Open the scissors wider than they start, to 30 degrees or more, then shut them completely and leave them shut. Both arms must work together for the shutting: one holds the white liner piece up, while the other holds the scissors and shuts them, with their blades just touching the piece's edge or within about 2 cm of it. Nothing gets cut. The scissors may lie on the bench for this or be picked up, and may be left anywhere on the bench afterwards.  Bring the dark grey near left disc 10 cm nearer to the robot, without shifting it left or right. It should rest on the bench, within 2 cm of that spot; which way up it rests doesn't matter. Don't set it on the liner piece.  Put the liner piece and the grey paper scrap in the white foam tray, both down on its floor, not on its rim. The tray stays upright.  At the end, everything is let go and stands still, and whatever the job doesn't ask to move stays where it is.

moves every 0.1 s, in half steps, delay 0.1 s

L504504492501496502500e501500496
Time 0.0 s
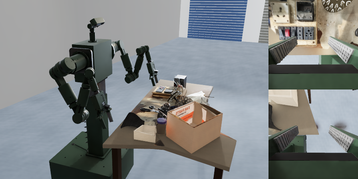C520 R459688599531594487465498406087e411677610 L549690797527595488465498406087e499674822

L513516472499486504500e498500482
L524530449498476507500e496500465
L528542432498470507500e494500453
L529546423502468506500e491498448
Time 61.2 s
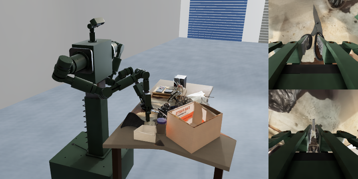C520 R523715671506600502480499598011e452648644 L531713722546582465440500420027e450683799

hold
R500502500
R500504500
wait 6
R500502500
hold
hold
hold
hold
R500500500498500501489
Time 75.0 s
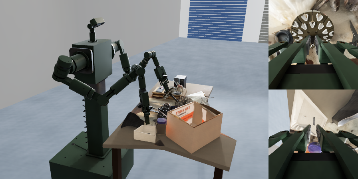C520 R520694623513599496480506598017e449651618 L572692764537587467434500425013e493673801

hold
hold
L491502503
L482508509
L479510512
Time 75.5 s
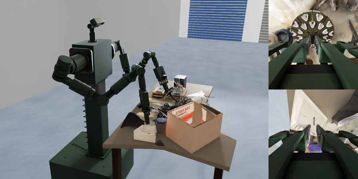C520 R520694623513599496480506598017e449651618 L570692764537587467434500425013e492674802

L477510513
L488506507
L488506507
L480508509
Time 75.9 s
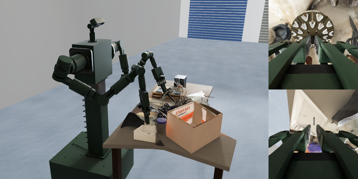C520 R520694623513599496480506598017e449651618 L566694767537587467434500425013e487677803

L478510510
L479510512
L477510513
L482508509
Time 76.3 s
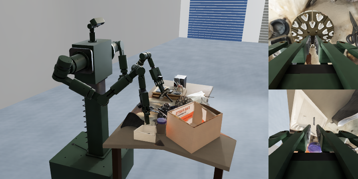C520 R520694623513599496480506598017e449651618 L562696769537587467434500425013e484679804

L487514505
L489522506
L493516505
L496504501500500500522
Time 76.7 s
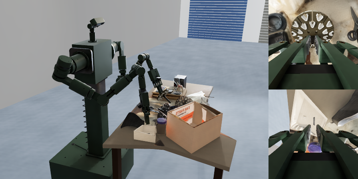C520 R520694623513599496480506598017e449651618 L559699770537586466434500425013e479681806

L498500501500500500522e497498491
L500502500500500500520
L500502500500500500506
hold
